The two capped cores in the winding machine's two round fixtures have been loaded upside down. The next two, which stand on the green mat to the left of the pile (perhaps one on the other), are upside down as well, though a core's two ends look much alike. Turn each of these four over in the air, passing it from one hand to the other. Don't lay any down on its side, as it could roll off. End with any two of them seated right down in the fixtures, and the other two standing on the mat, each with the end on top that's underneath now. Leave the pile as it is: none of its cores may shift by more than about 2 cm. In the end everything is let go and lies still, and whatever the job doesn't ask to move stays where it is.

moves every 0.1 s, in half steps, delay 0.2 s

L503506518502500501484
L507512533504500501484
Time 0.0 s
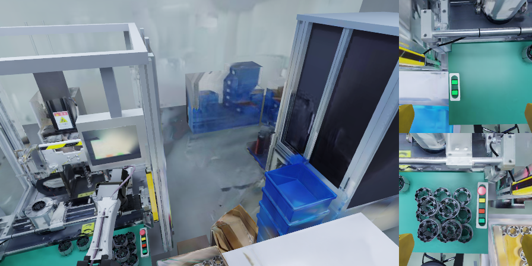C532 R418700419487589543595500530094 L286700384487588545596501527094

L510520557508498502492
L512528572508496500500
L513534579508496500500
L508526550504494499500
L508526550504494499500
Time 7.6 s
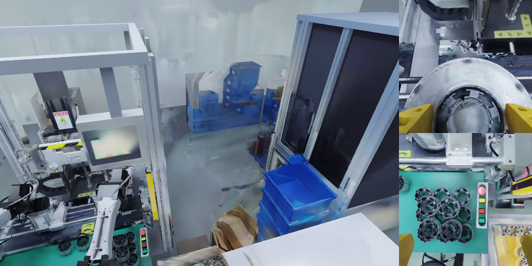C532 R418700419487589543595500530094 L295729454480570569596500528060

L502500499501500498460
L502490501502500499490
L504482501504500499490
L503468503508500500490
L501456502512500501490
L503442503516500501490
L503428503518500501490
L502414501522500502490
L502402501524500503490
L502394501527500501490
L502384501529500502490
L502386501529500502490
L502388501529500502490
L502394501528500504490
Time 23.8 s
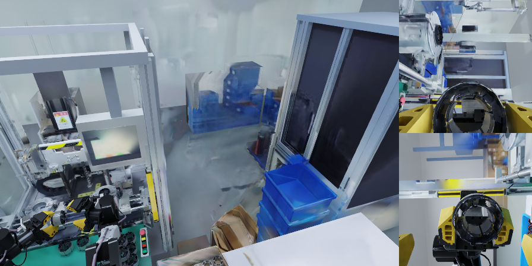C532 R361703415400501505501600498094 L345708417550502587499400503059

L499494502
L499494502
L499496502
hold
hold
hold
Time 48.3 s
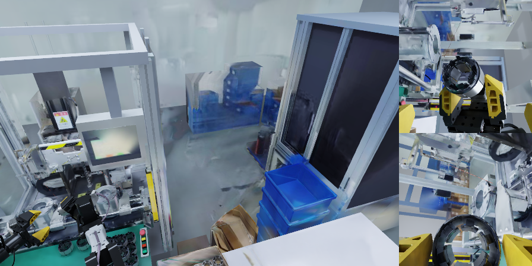C532 R353703427419517556527596511060 L337704413545501589499400502094

R497510453485490525490
R496508455485490523490
R498510456486490521490
R499510460489490516490
R499510462492492514490
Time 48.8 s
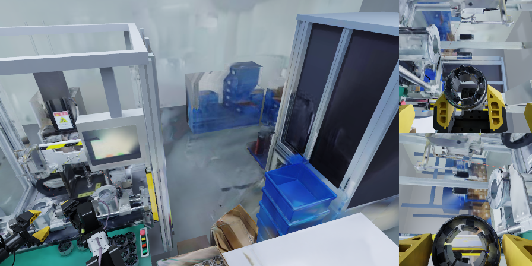C532 R353703423416507554511599503060 L337704413545501589499400502094

R499508462492492514490
R499510466493492510490
R502510471494494507490
R501510475497494503490
R501508475499494502490
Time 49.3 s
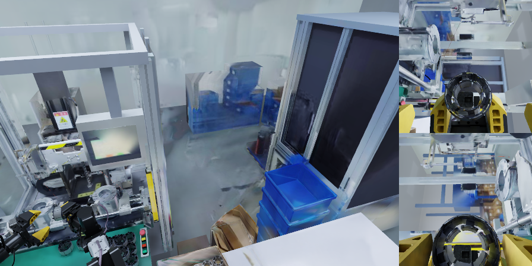C532 R353703420415503553503600498060 L337704413545501589499400502094

R501508475500494500490
R501508475500494500490
R501506482
R501504490
R499504496
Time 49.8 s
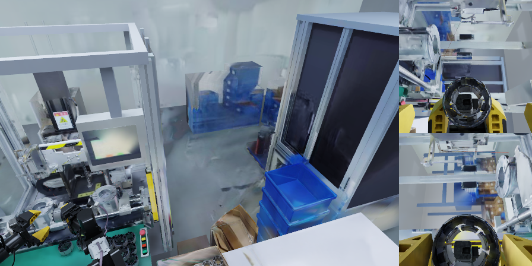C532 R353703418414503551502600498060 L337704413545501589499400502094

hold
hold
hold
hold
L505500506
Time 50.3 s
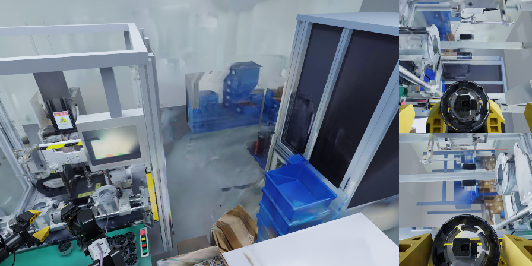C532 R353704418414503551502600498060 L337704413545501589499400502094

L509502511
L517506520
L517512526
L516518525
L515514521
L514512517
L512510516
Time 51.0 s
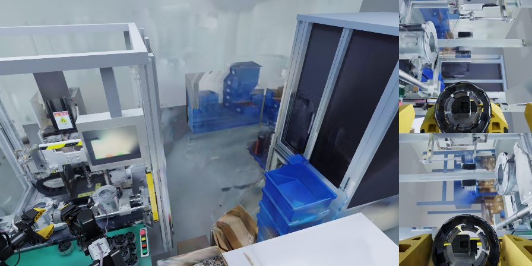C532 R353704418414503551502600498060 L341704416546500589499400501094

L511510514
L511510514
L511510512
L505510510
L502512509
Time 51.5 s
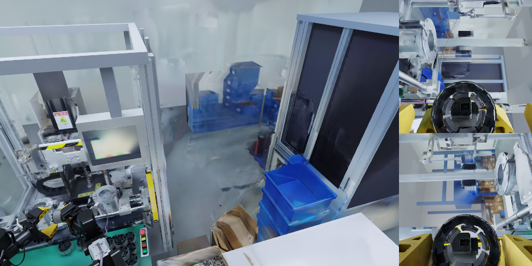C532 R353704418414503551502600498060 L344704417546500589499400501094

L500510508
L500510506
L500510506
L501510504
L501510504
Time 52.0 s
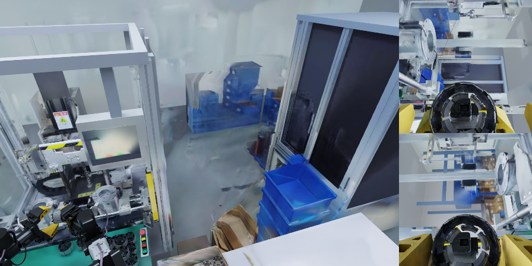C532 R353704418414503551502600498060 L344704418545500589499400501094

L501506502
L499504502
hold
hold
hold
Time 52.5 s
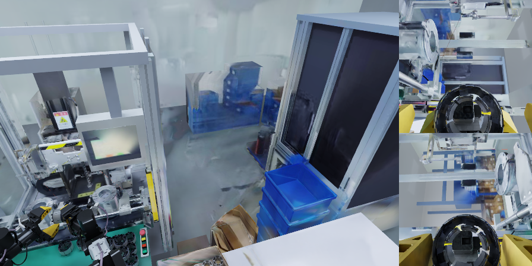C532 R353704418414503551502600498060 L344705418545501589499400502094

L500502500500500500460
L500502500500500500460
L500502500500500500460
L500502500500500500460
L501502498500500500460
L501502498500500500460
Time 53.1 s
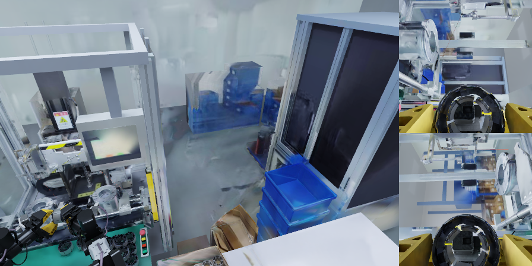C532 R353703418414502551502600498060 L344705418545501589499400502060

R500500500500500500518
R500502500500500500518
R500502500500500500516
R500510500 L499496498
R500510500 L499496498
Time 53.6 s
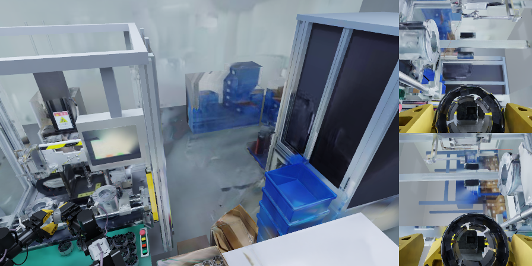C532 R353702417414501551500600500077 L344706418545502589499400502060

R500510500 L501498498
R506510502 L491498495
R514510502 L481498493
R529514500499500498516 L470498495497502510490
R540516497499502498516 L459496498497500518490
R544516500499504498508 L464488510497502530490
R535520500499504498500 L479464521503506540490
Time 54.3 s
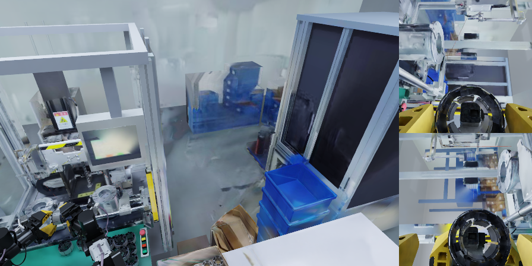C532 R355703416413501550500600499092 L340711418544510589502400509060

R520520502 L487448532507508548490
R513520504 L487450538508508552490
R510514507 L484466541505506556490
R510512507 L479472542502504557490
R510510507 L475470545502502557490
